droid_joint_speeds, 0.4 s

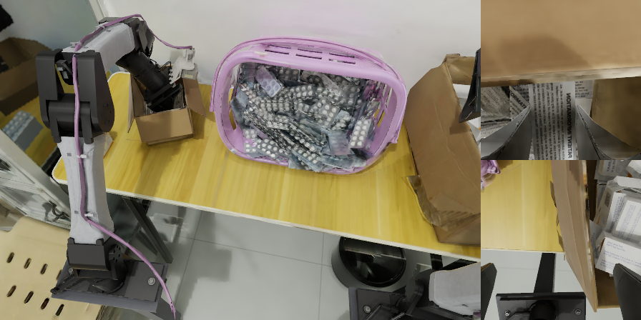R joints -12 85 110 -87 -4 -9, 276 -359 313, 47 -2 -88, -3 -100 0, 87. L joints 4 131 111 -72 31 73, 431 281 66, 2 -52 -86, -93 -32 17, 31. Camera -121 17 716, 54 7 -84, 12 -99 0

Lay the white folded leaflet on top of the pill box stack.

[0.00, 0.00, 0.00, 0.00, 0.00, 0.00, 0.00, -0.01, -0.04, 0.72, -0.52, -0.06, -0.01, 0.73]
